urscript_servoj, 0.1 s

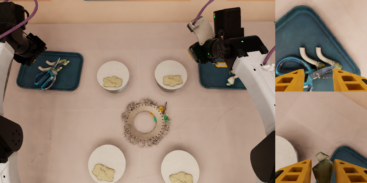R joints 9 128 115 -43 -8 -23, 561 -201 138, 54 22 -81, 52 -85 12, 25. L joints 4 144 144 -68 -5 -44, 564 361 106, 34 12 -93, 72 -67 18, 31. Camera 149 -6 773, 37 1 -93, 0 -100 -1
servoj([0.1485, 2.2270, 2.0141, -0.7424, -0.1406, -0.4001]) # right
rq_move(186) # right
servoj([0.0726, 2.5185, 2.5115, -1.1927, -0.0858, -0.7602]) # left
rq_move(170) # left

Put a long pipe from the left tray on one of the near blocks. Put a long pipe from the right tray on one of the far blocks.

servoj([0.1936, 2.3054, 2.1323, -0.8802, -0.2796, -0.5920]) # right
rq_move(231) # right
servoj([0.0663, 2.5241, 2.5185, -1.2216, -0.0794, -0.7601]) # left
rq_move(168) # left
